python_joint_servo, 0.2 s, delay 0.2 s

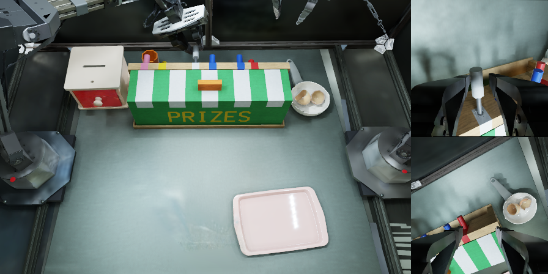R joints -48 9 -15 0 94 69, 299 -193 242, 1 1 -100, -45 -89 -1, 45. L joints 44 25 -9 -22 57 -34, 312 39 122, -3 -44 -90, -5 -90 44, 24. Camera -289 26 770, 44 -1 -90, -2 -100 1
right.servo_j([-0.842, 0.161, -0.258, -0.001, 1.642, 1.212])
right.gripper.move(0.045)
left.servo_j([0.775, 0.435, -0.163, -0.388, 1.002, -0.598])
left.gripper.move(0.024)

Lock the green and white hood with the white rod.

left.servo_j([0.821, 0.514, -0.267, -0.384, 1.041, -0.573])
left.gripper.move(0.023)
